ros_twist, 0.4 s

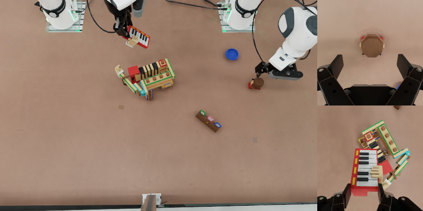R 366 -80 394, 1 13 -99, 98 -17 -1, 50. L 434 562 129, 5 1 -100, -12 -99 -2, 88. Camera 885 16 1050, -32 2 -95, 1 100 2

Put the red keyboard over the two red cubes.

right_twist: {linear: {x: 0.025, y: 0.017, z: 0.008}, angular: {x: -0.15, y: -0.34, z: 0.62}}
right_gripper: {position: 0.009}
left_twist: {linear: {x: 0.000, y: 0.002, z: -0.016}, angular: {x: 0.01, y: 0.00, z: -0.01}}
left_gripper: {position: 0.088}
